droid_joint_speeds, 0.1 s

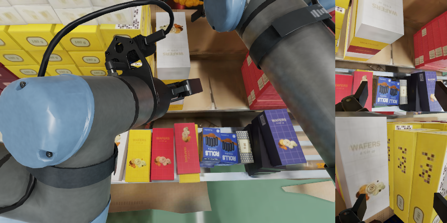R joints -70 -112 -65 -66 121 -149, 699 -44 422, 18 62 -77, 0 78 63, 88. L joints -103 -80 -111 -42 72 -28, 481 -28 376, 50 -43 -75, 0 -87 50, 87. Camera 274 2 751, 39 -2 -92, -3 -100 1

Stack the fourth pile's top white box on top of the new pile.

done
